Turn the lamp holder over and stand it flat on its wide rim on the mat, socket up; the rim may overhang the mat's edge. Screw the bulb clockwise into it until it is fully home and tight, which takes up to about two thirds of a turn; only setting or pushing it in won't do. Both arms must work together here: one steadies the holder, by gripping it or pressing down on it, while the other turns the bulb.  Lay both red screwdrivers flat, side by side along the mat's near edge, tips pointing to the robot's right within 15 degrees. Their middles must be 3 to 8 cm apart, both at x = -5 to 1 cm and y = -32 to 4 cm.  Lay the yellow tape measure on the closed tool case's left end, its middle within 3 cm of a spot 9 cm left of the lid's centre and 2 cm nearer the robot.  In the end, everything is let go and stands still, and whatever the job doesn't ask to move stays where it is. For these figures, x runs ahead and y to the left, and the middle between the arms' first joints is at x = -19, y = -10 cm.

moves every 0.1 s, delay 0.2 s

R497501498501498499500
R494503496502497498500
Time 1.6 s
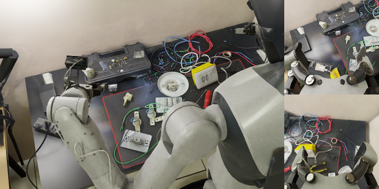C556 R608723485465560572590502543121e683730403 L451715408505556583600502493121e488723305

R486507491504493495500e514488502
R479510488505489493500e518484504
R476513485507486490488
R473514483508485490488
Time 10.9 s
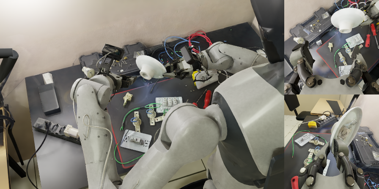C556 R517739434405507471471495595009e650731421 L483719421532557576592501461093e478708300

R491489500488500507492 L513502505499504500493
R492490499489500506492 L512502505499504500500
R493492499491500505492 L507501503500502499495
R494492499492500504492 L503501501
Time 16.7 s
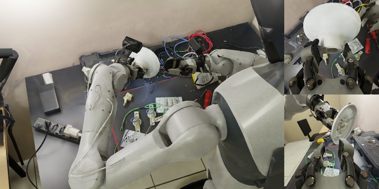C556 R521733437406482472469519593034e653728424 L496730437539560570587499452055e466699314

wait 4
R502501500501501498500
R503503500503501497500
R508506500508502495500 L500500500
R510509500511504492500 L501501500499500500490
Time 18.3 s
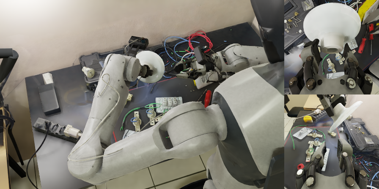C556 R533743438403521487484486598026e670721425 L504737437528580553595487470055e464702330

R515509499516504489494 L522508507484492500490e502501545
R516510500515504489500 L521509507484492500490e502494546
R515510499515504489494 L519510506484492501490
R515510500516505489500 L519511507484491501490
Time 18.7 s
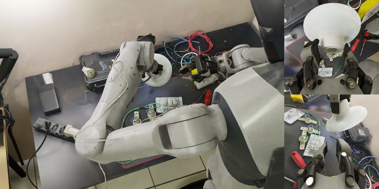C556 R539748438408539500486467593020e675717425 L512741439522591536598482487055e466705347

R515510499515504489495 L519511507484491501490e500469543
R515510498515504489500 L516511507483492501490
R514510499515504490495 L515511508483492502490
R514510497515504490500 L516512507483491502490
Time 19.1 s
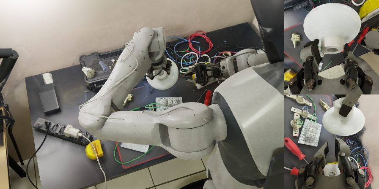C556 R546752439417553519485446583014e677716425 L520747441518597513598481507055e469697366

R515510499515505489500 L515512507483491502490
R513509498515504489500 L515513508483490501490
R512508497514503490500 L514513508483490502490
R512509497514504490500 L514514508483491502490
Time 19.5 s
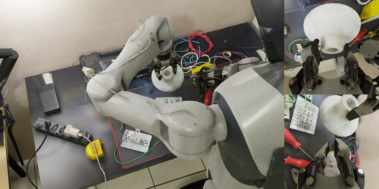C556 R551756440427559535481433572012e676716425 L527752443517598494596484523055e475688380

R509507497511503492494 L513514508483491502490
R505506495507502494494 L512515508484490502490
R503504497504501497493 L509517507487492502490
R501502496 L506519506490494502490
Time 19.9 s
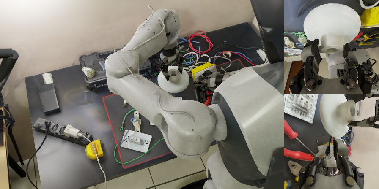C556 R556759440437560549476425561002e673718425 L534757445519594472592492538055e487683393

R500501498 L503522504494497502490
L500523502497498502490
L499522501e512504506
L497521502e512501505
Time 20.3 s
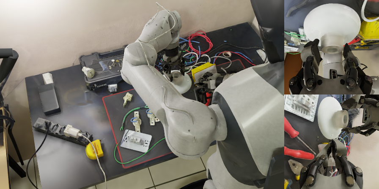C556 R556759439437560549475424560000e672719425 L536765447520591465590498544055e497682400

L492514505
L491509506
L492506506
L491505505
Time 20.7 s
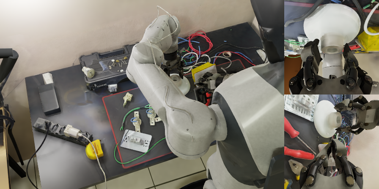C556 R556759439437560549475424560000e672719425 L535771449520591465590498544055e501684401

L490505504501500501490e503494502
L491505502502500501490e498491501
L490503501502501503490
L491504499
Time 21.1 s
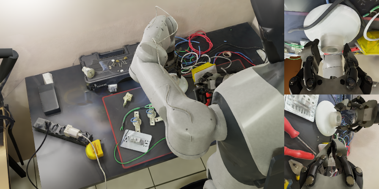C556 R556759439437560549475424560000e672719425 L533773451520592466590497544055e503684402

L492504499502500502490
L492505499502499502490
L492504499
L493505499e500494501
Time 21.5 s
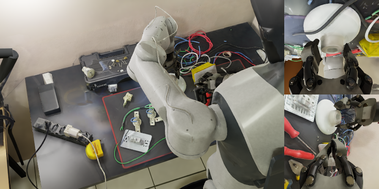C556 R556759439437560549475424560000e672719425 L531774451519593468590497543055e502683402

L494506499e501493501
L493505500501501503490
L494504500501500503520
L494504499501500502520
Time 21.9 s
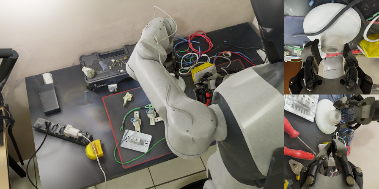C556 R556759439437560549475424560000e672719425 L531775451519593468590496544056e501681402

L494504499500500502517
L497502499
hold
hold
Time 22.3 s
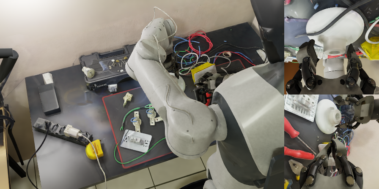C556 R556759439437560549475424560000e672719425 L530776451517593469590498544073e501681402

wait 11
L499500500
hold
L499500500500500500491
L499500500500500499491
L499500500500500499485
L500500500500500500490e503494502
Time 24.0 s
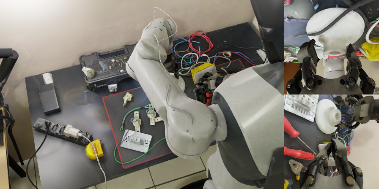C556 R556759439437560549475424560000e672719425 L529776451517593469590498544066e502681402

L501499500500500500486e504493503
L498499501501501501491
L500500501500500500491
L501500501500500500492
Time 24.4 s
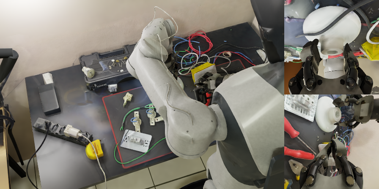C556 R556759439437560549475424560000e672719425 L529776451517593469590498544057e502680403

L502500500500500499520
L500500500500500500520
L499500501500500500514
hold
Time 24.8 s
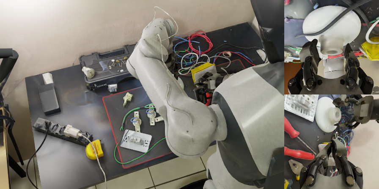C556 R556759439437560549475424560000e672719425 L529776451518593468590498544074e502680403

hold
hold
hold
hold
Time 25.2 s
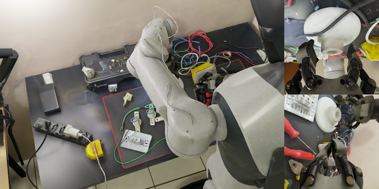C556 R556759439437560549475424560000e672719425 L529776451518593468590498544075e502679403

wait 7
L500494500
L500489500
L495480501502499502500
L492474501503499503500
L485475502507499505500
L479480501511499508500
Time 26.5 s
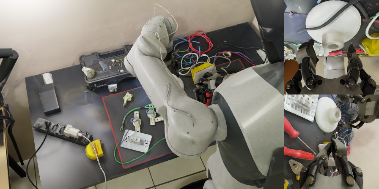C556 R556759439437560549475424560000e672719425 L528770450516594470590499544075e498674401

L471487499513500511500
L468491499514500512500e473476480
L467493499515499512500
L465493497515499513500
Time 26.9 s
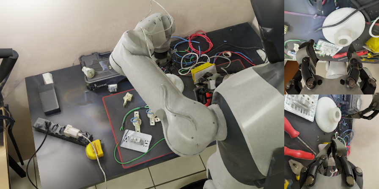C556 R556759439437560549475424560000e672719425 L517765451502599487589504545075e488666394

L466494497514499513500
L468493498514500512500
L468493499515500512500
L468494498515499512500e490483483
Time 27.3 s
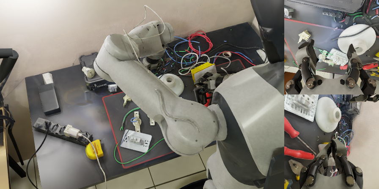C556 R556759439437560549475424560000e672719425 L501763450481598511587512549075e478660385

L467495496514499513496e495479488
L463494496514499514500
L464494496514499514500
L465495495514499513500e493495489
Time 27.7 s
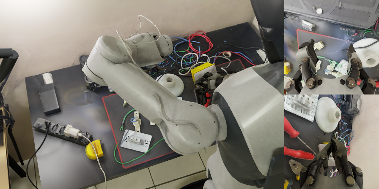C556 R556759439437560549475424560000e672719425 L489761450465589529584515553073e474657380

L466495495514499513500
L465495495514499513500
L467497494513498512500e490511490
L467498494513498512500e492512492
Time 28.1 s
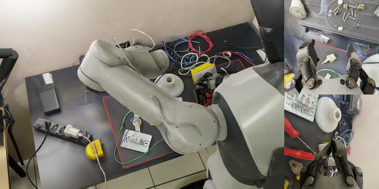C556 R556759439437560549475424560000e672719425 L474758450449573547580519557072e471657375

L467498495514499513495
L469499494512499512495
L480501494507499507500
L483499497506499506500e503500505
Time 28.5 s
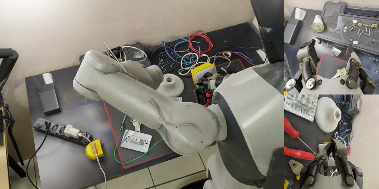C556 R556759439437560549475424560000e672719425 L461756449437552558575521563068e468662372

L483498499507499506500e506498509
L484497499506500507500
L487497499505500505500
L492499499503500503500
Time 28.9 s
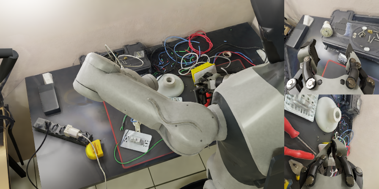C556 R556759439437560549475424560000e672719425 L455755448433541562573521566068e468664373

L492499499503500503500e508495512
L493499500503500503500e510493515
L493496501502500504500
L494496501503500503500
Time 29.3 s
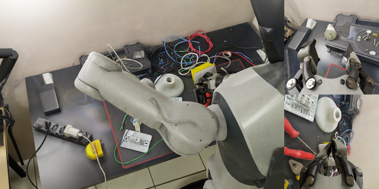C556 R556759439437560549475424560000e672719425 L451755448431536563572520567068e469665375

L495498500503500502500
L495500499e505499507
L496499500501500502500e507496509
L498497502
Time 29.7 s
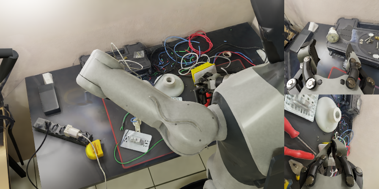C556 R556759439437560549475424560000e672719425 L449755447430533564571520568068e470665377

L499498501
hold
hold
hold
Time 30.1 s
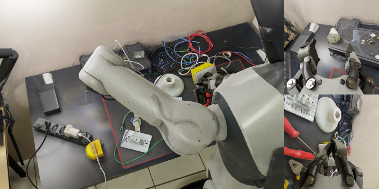C556 R556759439437560549475424560000e672719425 L449754448430531564571521568068e472664379

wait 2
L498502503
L495505505
L491511511
L487515515
L484516518501499500500
L483515518
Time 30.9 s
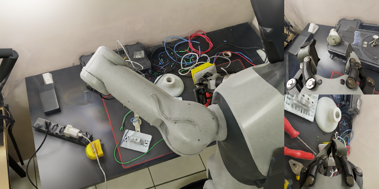C556 R556759439437560549475424560000e672719425 L445758451430531564571521568068e473667381

L486511515
L489507512
L494504508
L497503504
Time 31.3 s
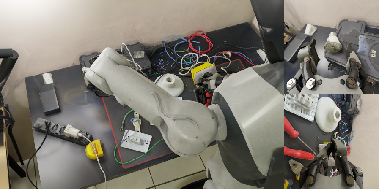C556 R556759439437560549475424560000e672719425 L439762458429530564570520569068e475671383

L499502502499501500460
L500502501499501500460
L500501500500500500460
L500500501500500500460
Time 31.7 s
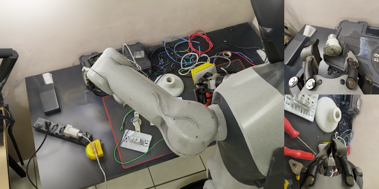C556 R556759439437560549475424560000e672719425 L438763458429530564570521568044e475672384

L501500501500500500460
L501500501500500500460
hold
hold
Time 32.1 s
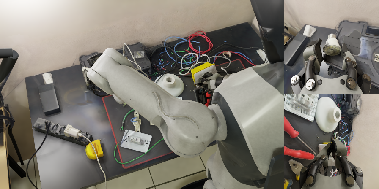C556 R556759439437560549475424560000e672719425 L438763459429530564570521568044e475671384

L500497500
L500494500
L500485500
L499479499
L498477500
L498479500
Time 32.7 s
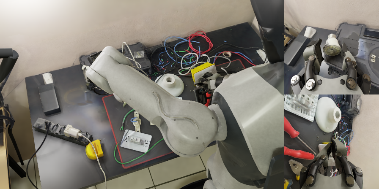C556 R556759439437560549475424560000e672719425 L438758459429530564570520568044e475668383

L499487499
L499494499
L499499498
hold
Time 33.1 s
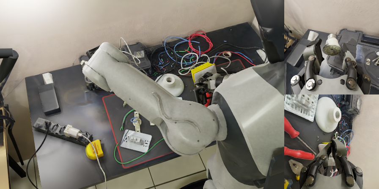C556 R556759439437560549475424560000e672719425 L438753459429530564570520568044e474664381

hold
hold
hold
hold
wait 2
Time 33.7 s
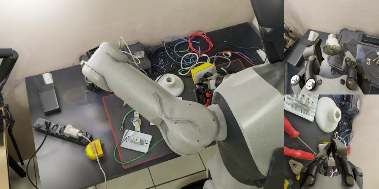C556 R556759439437560549475424560000e672719425 L438753459429530564570521568044e474662381

L504500500498501499490
L509500499496502498490
L519498498492504497490
L528497498489506496490
L535495499487508494490
L537495498486509494490
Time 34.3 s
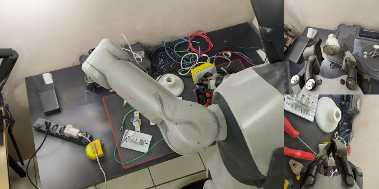C556 R556759439437560549475424560000e672719425 L445753457434540563575525562044e475657381

L524494499491506497490
L524495499491505497490
L531498497487507495490
L524495501491506496490e518478505
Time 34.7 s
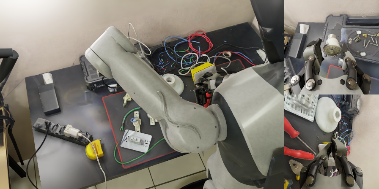C556 R556759439437560549475424560000e672719425 L457753455443556560581529550044e480647382

L523495500491506497490e519479505
L530498497487507495490
L525496501491506496490
R496504502500499500500 L524495502491506497490
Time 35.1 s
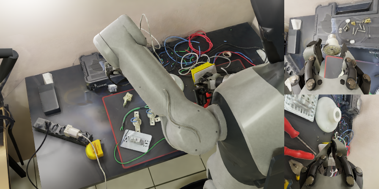C556 R556759439437560549475424560000e672719425 L469752454453570554588530537044e487639383

R493508504500497500500 L533498499487507495490
R494506503 L524495503492506497490
R489511506501497501500 L525495504492506496490
R482517507501494501500 L532499499487507494490
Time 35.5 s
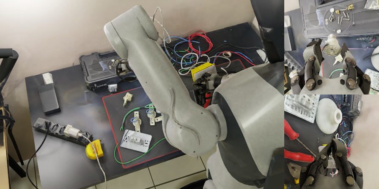C556 R554762440436560548474424560000e671719426 L478751454461579547592530525044e493633384

R488515507501496500500 L525496504492506496490e508495501
R486515508501495501500 L525496504492506497490e506498502
R479520509501493501500 L533499500487507494490
R486516509501496500500 L527498503491506496490
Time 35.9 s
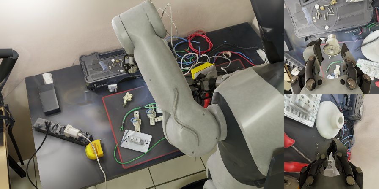C556 R548767443431558543471423557000e669720426 L488751452469588536595528514044e498630385

R488512507501497500500 L524497505492506497490
R485514506500496501500 L533500501487507494490
R489512506 L526499503491506496490
R493509504 L525500503491506496490
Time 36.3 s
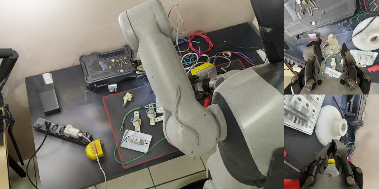C556 R542774446428557539468423555000e665721427 L500751452479595522598521500044e502630387

R493508503501499500500 L533502500487507494490e506512512
R495506501 L527501503492506496490e503510509
R497506500 L528501503491506495490
R498506500 L533502500487507494490
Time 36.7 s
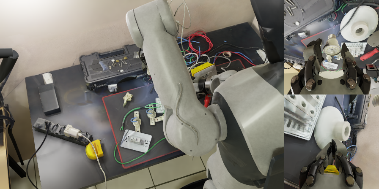C556 R539777448428557539467422554000e662722427 L511751452487599509598514489044e506634392

R499505499 L528502503491505496490
R500503499 L524504502492505497490
R500502498 L524504501491505496490
R501503499 L524505502492505496490e504518511
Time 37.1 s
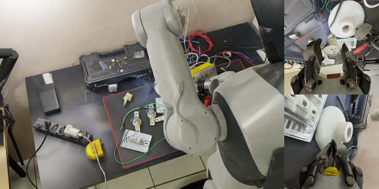C556 R539779448428557539467422554000e661722427 L520752452491600496598508480044e509638396

R501502499 L515503501495503497490e500513507
R500502499 L513506500497502497490
L510507501497502498490
L511508500497502498490
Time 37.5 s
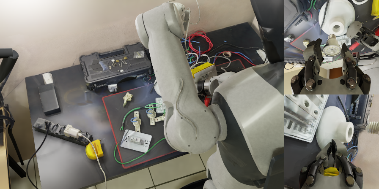C556 R539779448428557539467422554000e661723427 L526753452494599489597503476044e511643399

L509507500498501498490
L508506499
L506505499499501499490
L504505500
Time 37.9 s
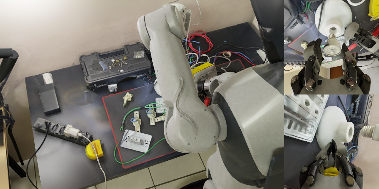C556 R539779447428557539467422554000e661723427 L528756452496599486597501474044e512646401

L503506500
L503507500
L503505500
L502502500
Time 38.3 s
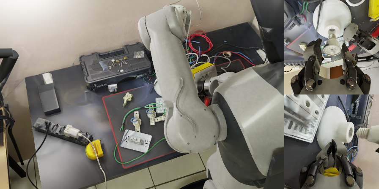C556 R539779447428557539467422554000e661723427 L529758452496599485596500474044e513647401

hold
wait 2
L501502501
L500504501
L500506500
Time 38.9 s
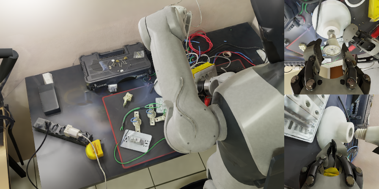C556 R539779447428557539467422554000e661723427 L529758452496599485596500473044e513648402

L499507500
L500505500
L500504500
L500505501
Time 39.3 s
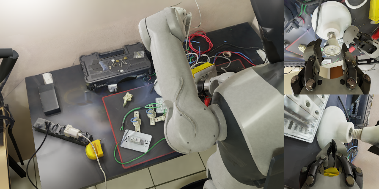C556 R539779447428557539467422554000e661723427 L529761452496599485596500473044e513650402

L500505500
L500505500
L500504500
L500503500499502500490
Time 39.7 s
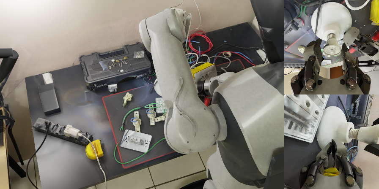C556 R539779447428557539467422554000e661723427 L529762453496599485596500473044e513651403

L500502500499504500490
L500501499500508500490
L500501499500511500490
L500500500500511500490
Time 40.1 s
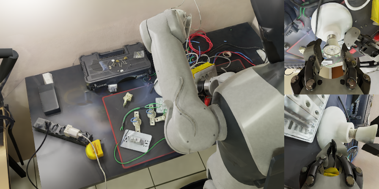C556 R539779447428557539467422554000e661723427 L529763453495599485594499467044e514651403

L500500500500510500490
L500499500500507500490
L500499500500503500490
Le496502500
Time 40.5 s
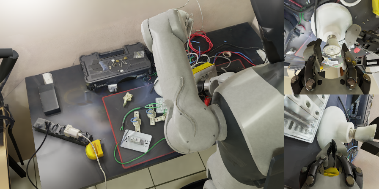C556 R539779447428557539467422554000e661723427 L529763453494599486589499454044e514651403

Le496502500
L502500499
hold
hold
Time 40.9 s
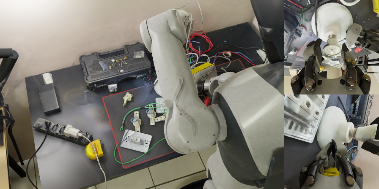C556 R539779447428557539467422554000e661723427 L529763453493599486589499454044e514651403

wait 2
R501501500 L500501500
L500502500
R501502500 L500505499
R501502500 L500507499
R502503500 L501507498500503500490
R502503500 L501506498500506500490
